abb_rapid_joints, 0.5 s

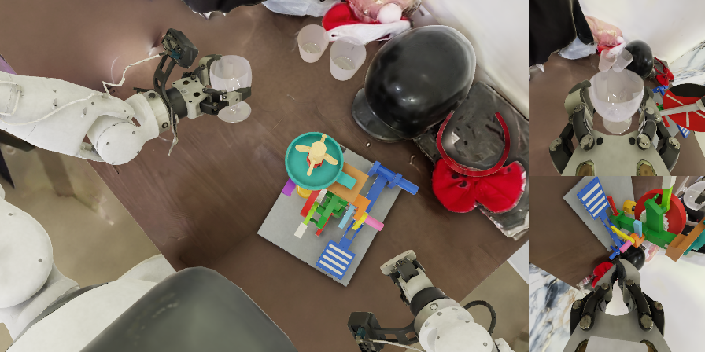R joints 56 -45 -70 -121 -96 -9 -12, 385 -130 209, 25 57 -78, 17 77 62, 0. L joints 13 -13 33 -114 -17 5 41, 438 299 154, 92 -27 -27, -12 -88 46, 78. Camera 203 -3 1264, 13 12 -98, 69 -72 0
T_ROB_R: MoveAbsJ [56.2,-44.5,-69.8,-121.1,-96.0,-9.1,-12.4], vmax, fine, tool0;
T_ROB_R: g_MoveTo 0.0;
T_ROB_L: MoveAbsJ [12.6,-13.1,32.6,-113.6,-16.5,5.4,41.2], vmax, fine, tool0;
T_ROB_L: g_MoveTo 78.4;

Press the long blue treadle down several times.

T_ROB_R: MoveAbsJ [45.2,-46.3,-64.7,-126.6,-81.0,-9.1,7.3], vmax, fine, tool0;
T_ROB_L: MoveAbsJ [6.0,-5.1,28.0,-124.4,-31.6,7.3,25.1], vmax, fine, tool0;
T_ROB_L: g_MoveTo 75.2;
